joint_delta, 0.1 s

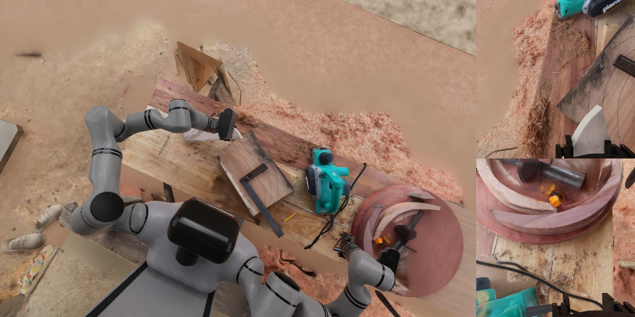R joints -12 74 -65 -117 -126 -114 260, 148 -508 162, 3 -24 -97, -99 -14 0, 49. L joints -48 -84 120 95 111 71 -155, 375 72 140, 22 -38 -90, -97 -17 -16, 44. Camera 213 -33 1004, 8 4 -100, 42 -91 0

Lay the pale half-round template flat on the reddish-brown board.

R500500500500500500500501 L452433512517589528352456
